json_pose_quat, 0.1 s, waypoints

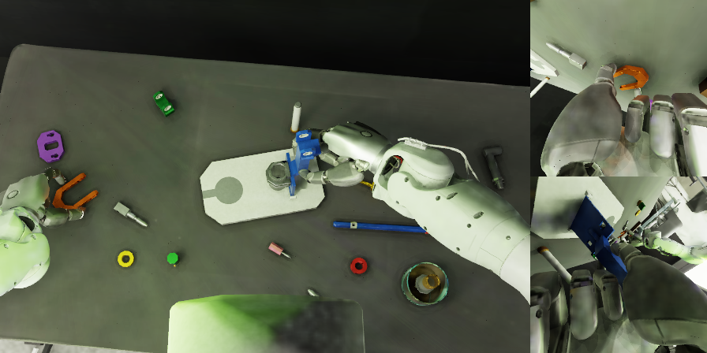R 480 -64 109, -12 72 -69, -99 -17 -1, 24, tips -49 -75 198, -48 -107 197, -29 -73 101, -9 -77 96, 10 -85 87. L 438 388 11, 14 -22 -96, 78 62 -3, 63, tips -53 61 199, -52 135 198, -23 80 98, -2 81 92, 15 86 84. Camera 175 2 1053, 28 0 -96, 0 -100 0
{"right": {"position": [0.480, -0.064, 0.109], "rotation": [0.258, -0.702, 0.592, 0.300], "gripper": 0.024, "thumb": [-0.049, -0.075, 0.198], "index": [-0.048, -0.107, 0.197], "middle": [-0.029, -0.073, 0.101], "ring": [-0.009, -0.077, 0.096], "little": [0.010, -0.085, 0.087]}, "left": {"position": [0.438, 0.388, 0.011], "rotation": [0.111, 0.428, 0.894, -0.072], "gripper": 0.063, "thumb": [-0.053, 0.061, 0.199], "index": [-0.052, 0.135, 0.198], "middle": [-0.023, 0.080, 0.098], "ring": [-0.002, 0.081, 0.092], "little": [0.015, 0.086, 0.084]}}

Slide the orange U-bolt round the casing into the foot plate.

{"right": {"rotation": [0.257, -0.703, 0.592, 0.300], "gripper": 0.000}, "left": {"position": [0.438, 0.387, 0.010], "rotation": [0.111, 0.429, 0.893, -0.073], "gripper": 0.062, "thumb": [-0.053, 0.060, 0.199]}}
